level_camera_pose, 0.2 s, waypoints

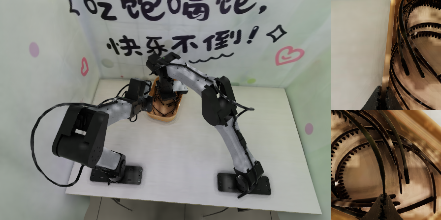R 6 778 526, -1 100 4, 29 4 -96, 2. L -81 772 511, 20 77 61, 97 -8 -22, 6. Camera 824, 1 86 51, 100 -1 0
R502694382499600504529504404002 L480693378520577561597492478006

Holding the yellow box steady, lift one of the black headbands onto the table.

R506679375500600500531500405000 L480693378520577561597492478004
